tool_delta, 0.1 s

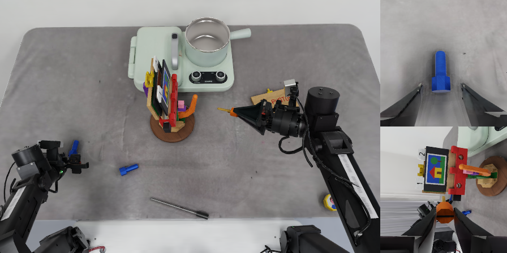R 126 613 319, -88 29 37, 33 94 5, 22. L -380 846 282, 3 78 62, 100 -1 -4, 46. Camera 873, 0 91 42, 100 0 0

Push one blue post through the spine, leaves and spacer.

R500500500500500500478 L501499507501501500501
